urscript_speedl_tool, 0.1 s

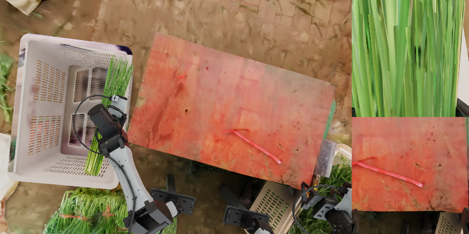R 491 636 -246, 11 87 48, 97 1 -24, 98. L -225 863 2, -31 87 39, 85 44 -28, 64. Camera 953, 5 100 -2, 100 -5 0

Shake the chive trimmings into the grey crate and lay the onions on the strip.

speedl(in_tool([0.000, 0.000, 0.000, 0.00, 0.00, 0.00]), a=5) # right
rq_move(0) # right
speedl(in_tool([0.038, 0.135, -0.039, -0.33, -0.03, 0.01]), a=5) # left
rq_move(117) # left
